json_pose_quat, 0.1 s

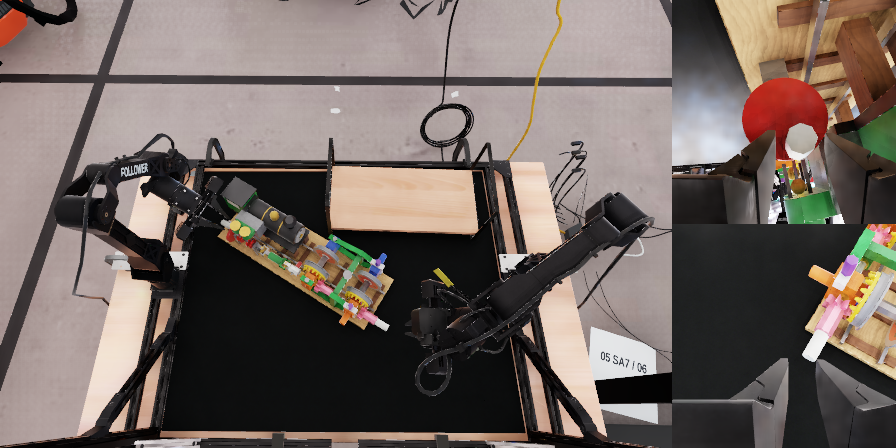R -144 -140 167, 4 64 -77, 100 -1 5, 14. L 141 314 82, -28 -73 -62, 82 -51 24, 25. Camera -297 6 1043, 41 1 -91, 1 -100 -1
{"right": {"position": [-0.144, -0.140, 0.167], "rotation": [0.224, -0.660, -0.669, -0.260], "gripper": 0.014}, "left": {"position": [0.141, 0.314, 0.082], "rotation": [0.300, 0.811, 0.391, -0.315], "gripper": 0.025}}

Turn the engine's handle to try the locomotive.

{"left": {"position": [0.142, 0.317, 0.085], "gripper": 0.030}}
